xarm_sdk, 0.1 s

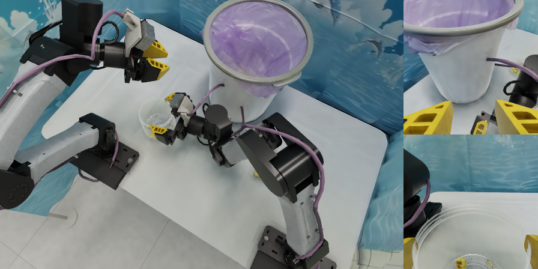R 150 194 108, -13 99 -4, 99 13 -1, 93. L 206 198 278, 58 -73 -37, -78 -62 -1, 36. Camera -99 -69 758, 35 18 -92, 49 -87 1
right.set_servo_cartesian([150.3, 193.6, 107.7, -162.5, -87.3, 80.1])
right.set_gripper_position(839)
left.set_servo_cartesian([206.2, 197.6, 278.2, -178.6, -68.1, -52.9])
left.set_gripper_position(328)

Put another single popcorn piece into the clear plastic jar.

right.set_servo_cartesian([150.3, 196.6, 95.5, -163.4, -87.7, 80.3])
right.set_gripper_position(771)
left.set_servo_cartesian([206.1, 197.5, 277.9, -178.8, -68.2, -52.9])
left.set_gripper_position(330)
